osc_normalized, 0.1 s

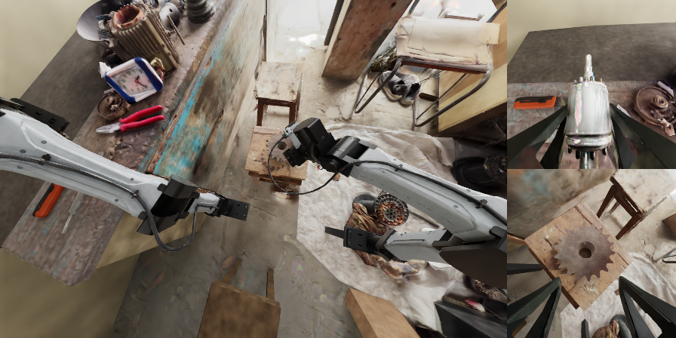R 283 62 159, 44 37 -82, 77 -63 13, 81. L 63 645 452, 7 80 -60, 100 -9 -1, 54. Camera 19 104 683, 26 17 -95, 23 -97 -11

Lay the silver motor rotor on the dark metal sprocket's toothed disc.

[-0.042, -0.058, 0.043, 0.016, -0.008, 0.002, -0.63, 0.015, -0.031, 0.010, 0.007, -0.003, -0.026, 0.75]
